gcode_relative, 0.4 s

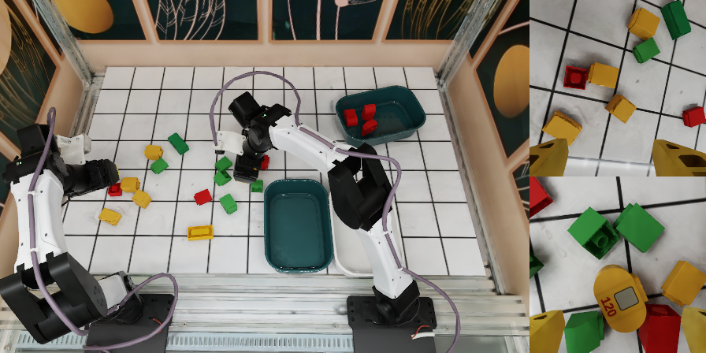R 366 49 81, 14 33 -93, 99 -12 11, 75. L 265 374 170, 46 -13 -88, 21 -95 25, 53. Camera -163 -23 964, 48 2 -88, 1 -100 -1

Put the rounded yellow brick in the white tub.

T1 G91 G1 X0.0 Y3.7 Z-33.5 A-0.6 B0.4 C-0.5 S75.1
T2 G91 G1 X-0.3 Y-0.1 Z-0.3 A0.0 B0.0 C0.0 S54.1
